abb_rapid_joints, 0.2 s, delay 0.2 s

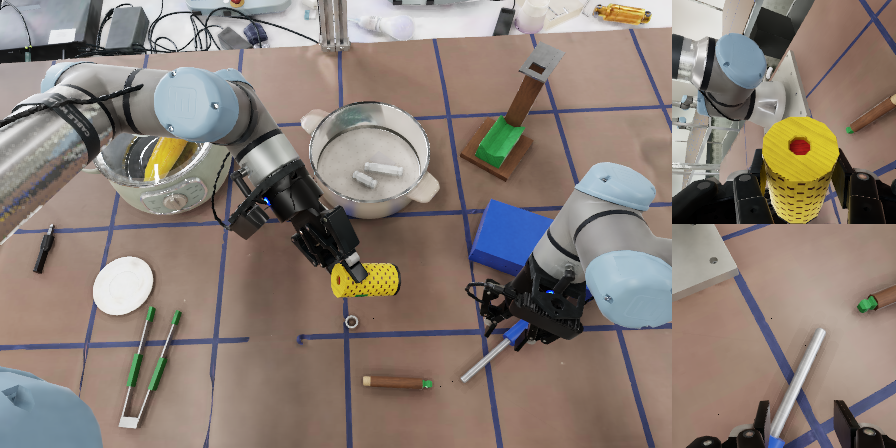R joints 78 -91 132 -105 -81 -168, 292 -259 67, -40 24 -88, 45 89 3, 47. L joints -101 -114 -90 -123 49 230, 356 -12 220, -74 -54 -41, 15 46 -88, 46. Camera 174 -15 800, 41 3 -91, -2 -100 -5
T_ROB_R: MoveAbsJ [77.6,-90.8,132.0,-104.7,-81.3,-168.0], vmax, fine, tool0;
T_ROB_R: g_MoveTo 46.7;
T_ROB_L: MoveAbsJ [-100.9,-114.1,-89.5,-122.9,48.6,230.4], vmax, fine, tool0;
T_ROB_L: g_MoveTo 46.1;

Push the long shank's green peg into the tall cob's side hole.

T_ROB_R: MoveAbsJ [103.1,-87.3,127.2,-105.4,-91.5,-188.8], vmax, fine, tool0;
T_ROB_R: g_MoveTo 46.3;
T_ROB_L: MoveAbsJ [-100.0,-119.4,-82.5,-127.9,55.6,240.1], vmax, fine, tool0;
T_ROB_L: g_MoveTo 5.5;
